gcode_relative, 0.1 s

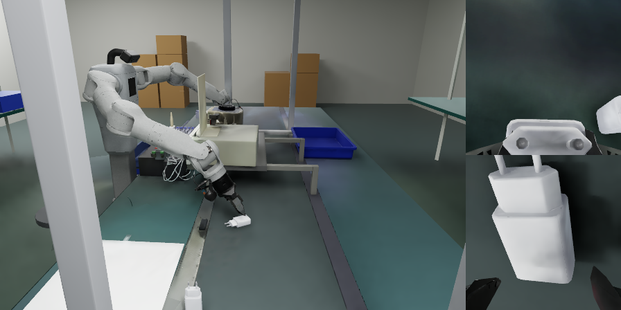R 602 -454 38, 54 -3 -84, -32 92 -23, 59. L 560 536 87, 50 8 -86, 17 -99 1, 38. Camera 645 -1523 624, -7 94 -32, 100 7 -1

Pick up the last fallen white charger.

T1 G91 G1 X4.0 Y0.3 Z-6.1 A0.0 B0.0 C0.0 S60.1
T2 G91 G1 X-1.4 Y0.2 Z-9.8 A0.2 B0.3 C-0.1 S0.0
